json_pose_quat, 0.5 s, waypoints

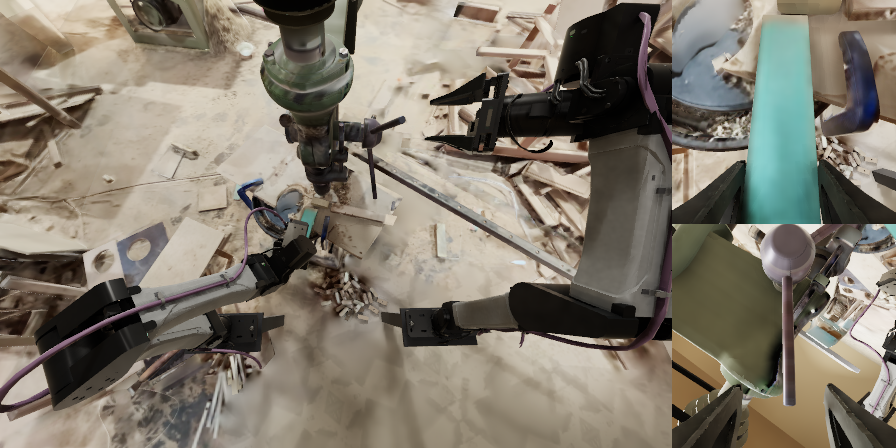R 337 -182 437, 34 85 -41, -83 6 -56, 51. L 236 100 48, 60 -12 -79, -24 -97 -3, 44. Camera 48 -5 731, 34 -2 -94, -3 -100 1
{"right": {"position": [0.337, -0.182, 0.437], "rotation": [0.526, -0.670, 0.505, 0.142], "gripper": 0.051}, "left": {"position": [0.236, 0.100, 0.048], "rotation": [0.024, 0.939, -0.121, 0.322], "gripper": 0.044}}

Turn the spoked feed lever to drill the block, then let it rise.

{"right": {"position": [0.337, -0.182, 0.436], "rotation": [0.524, -0.670, 0.506, 0.143], "gripper": 0.050}, "left": {"position": [0.255, 0.135, 0.053], "rotation": [0.021, 0.942, -0.067, 0.329], "gripper": 0.000}}
